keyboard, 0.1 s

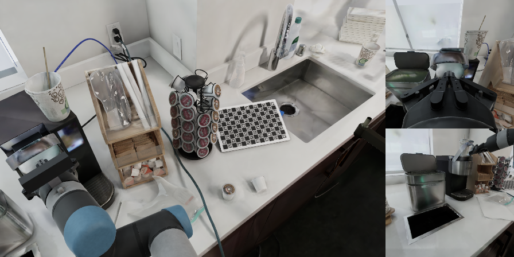R -357 542 363, -66 30 69, 72 0 70, 1. Camera 886, 0 75 67, 100 0 0

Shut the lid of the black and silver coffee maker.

> r2 s1 x1
